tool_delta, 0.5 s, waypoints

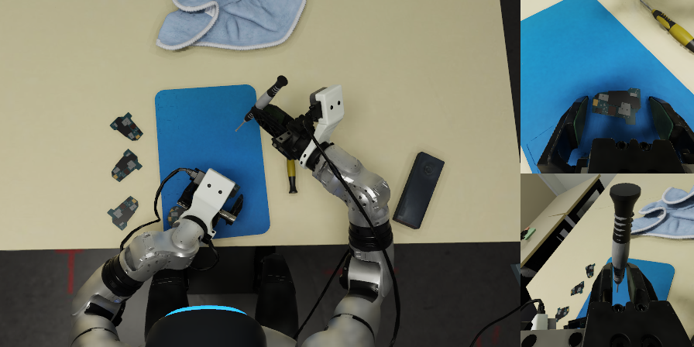R 64 689 232, -69 28 67, 71 48 52, 14. L 4 836 125, 38 65 65, 86 0 -51, 70. Camera 855, 9 98 18, 100 -9 0

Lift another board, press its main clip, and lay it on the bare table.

R500500500500500500486 L493499505501499500490
